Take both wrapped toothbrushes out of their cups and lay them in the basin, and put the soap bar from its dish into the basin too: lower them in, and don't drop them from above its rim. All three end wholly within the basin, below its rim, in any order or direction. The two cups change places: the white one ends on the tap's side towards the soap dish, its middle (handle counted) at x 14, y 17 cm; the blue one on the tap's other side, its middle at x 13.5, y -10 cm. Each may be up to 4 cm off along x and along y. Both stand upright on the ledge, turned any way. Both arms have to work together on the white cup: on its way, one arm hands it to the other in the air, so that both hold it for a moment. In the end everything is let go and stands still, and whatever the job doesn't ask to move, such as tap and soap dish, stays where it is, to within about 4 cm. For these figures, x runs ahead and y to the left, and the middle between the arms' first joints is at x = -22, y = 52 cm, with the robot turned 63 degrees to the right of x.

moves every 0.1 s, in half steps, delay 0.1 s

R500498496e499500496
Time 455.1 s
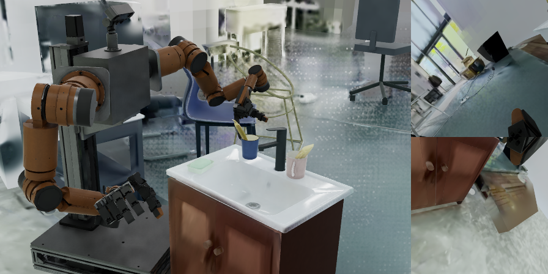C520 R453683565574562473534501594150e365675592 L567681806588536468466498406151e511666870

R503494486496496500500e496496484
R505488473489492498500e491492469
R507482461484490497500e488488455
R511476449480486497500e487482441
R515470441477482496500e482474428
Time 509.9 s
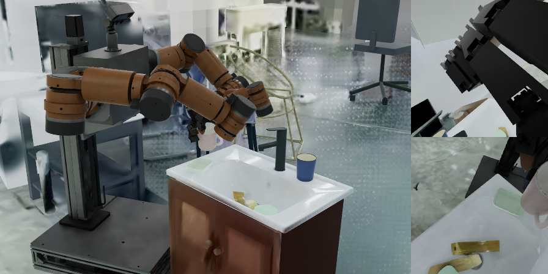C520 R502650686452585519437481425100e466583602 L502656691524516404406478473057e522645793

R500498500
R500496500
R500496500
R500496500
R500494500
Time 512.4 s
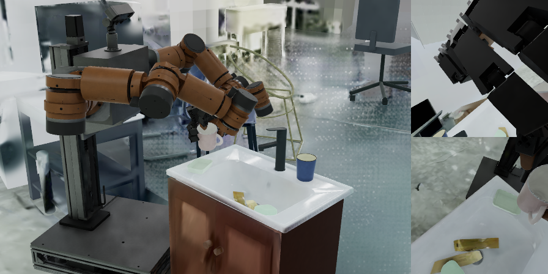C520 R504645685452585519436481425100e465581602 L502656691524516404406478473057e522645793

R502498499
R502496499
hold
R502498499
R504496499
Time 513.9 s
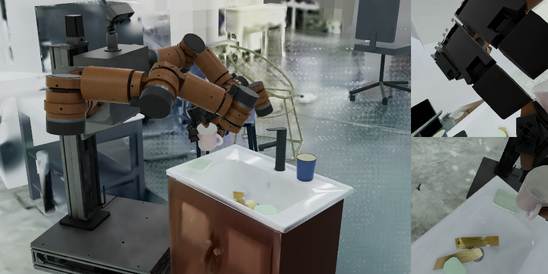C520 R506642684451585519436481425100e465581602 L502656691524516404406478473057e522645793

R501496497
R503496497
R504496499
R502496499
hold
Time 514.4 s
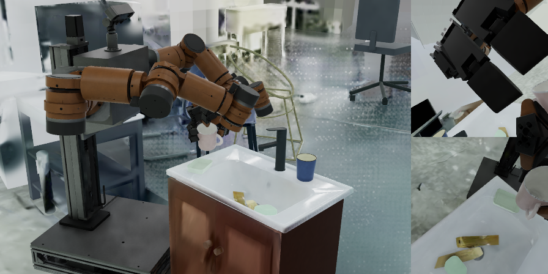C520 R506641684451585519437481425100e465580601 L502656691524516404406478473057e522645793

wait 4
R504484482
R507470461
R511460449 L522504513
R513456442 L545508528498500501500
R513464453 L570512547492496501500
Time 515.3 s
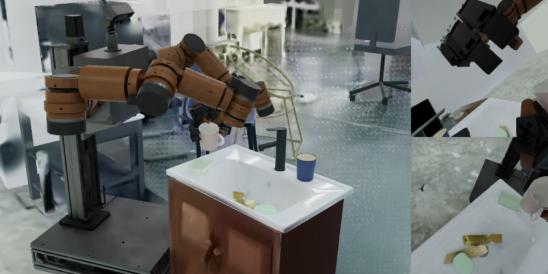C520 R508633673451585519437481425100e464577598 L506657694524515404406478474057e524646797

R508472465 L589514561486494503500
R504486482 L596518565484488502500
R502498495 L598520564483480500500
L593526562480474499500
L592532560480470497500
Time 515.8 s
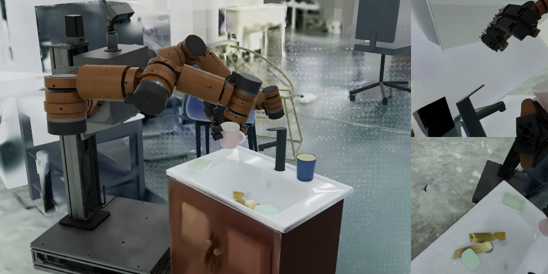C520 R509630669452585519436481425100e463575595 L532660710537498407411472465057e528653814

L581542551484470497500
L566546540488470496500
L537548525493482498500
L510548511498494501500
L503534503
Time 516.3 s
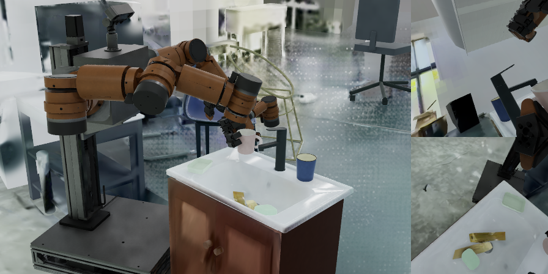C520 R509630669452585519437481425100e463576595 L546672719555487417418470451057e523663828

L501524502
L500512500
hold
hold
hold
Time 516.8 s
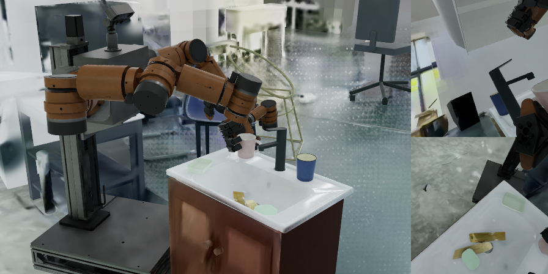C520 R509630669452585519436481425100e463576595 L546675719555488417419470450057e522664829

L500504500500500500540
L500506500500500500540
L500504500500500500538
L500504500500500500525
L500502500500500500509
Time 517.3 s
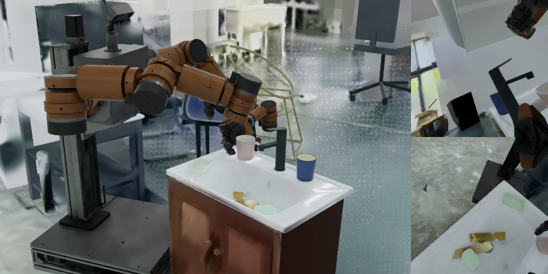C520 R509630669452585519437481425100e463576595 L546676719555488417418470451121e522664829

hold
L500480506
L499462515
L499444526
L499428532
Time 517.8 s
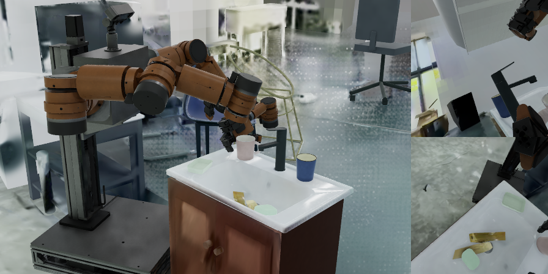C520 R509630669452585519437481425100e463576595 L545666723555488417419470450121e523663832

L498428530
L498432529
L498448524
L500462517
L499480509
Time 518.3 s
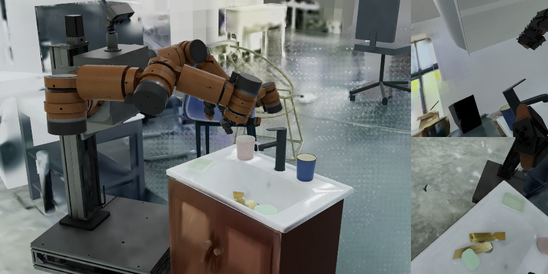C520 R509630669452585519437481425100e463576595 L545652729555488417419470450121e526661835

L501494502
hold
hold
hold
hold
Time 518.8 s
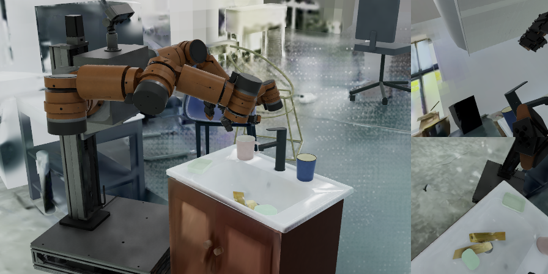C520 R509630669452585519437481425100e463576595 L545651729555488417419470450121e526661835

hold
hold
hold
hold
hold
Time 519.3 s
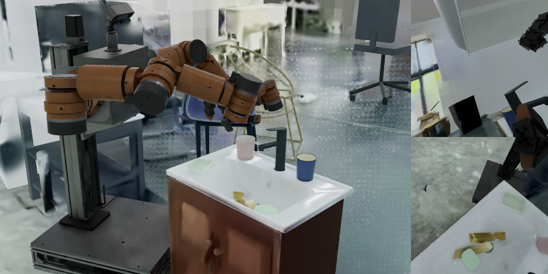C520 R509630669452585519437481425100e463576595 L545651729555488417419470450121e527661835

hold
hold
hold
hold
hold
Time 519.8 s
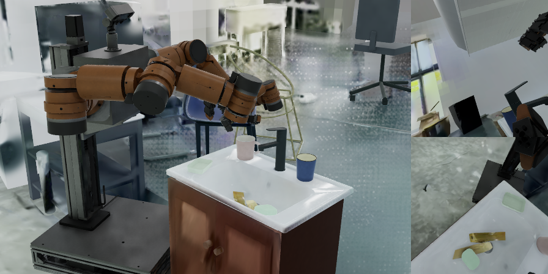C520 R509630669452585519437481425100e463576595 L545651729555488417419470450121e527661835

done
